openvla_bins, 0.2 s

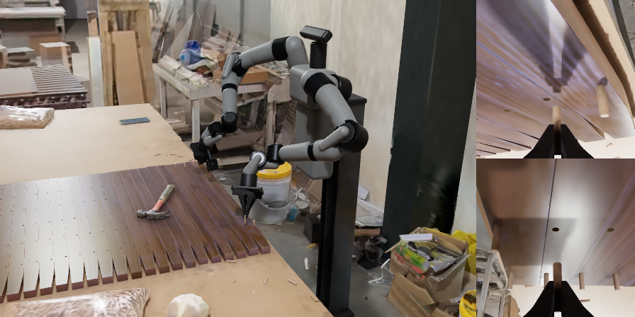R -155 13 2152, -25 62 74, -90 14 -42, 4. L 24 186 1728, -9 97 -23, 98 6 -16, 4. Camera 826, 0 -94 -34

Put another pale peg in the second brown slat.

129 130 128 130 126 128 2 128 130 129 127 128 129 3
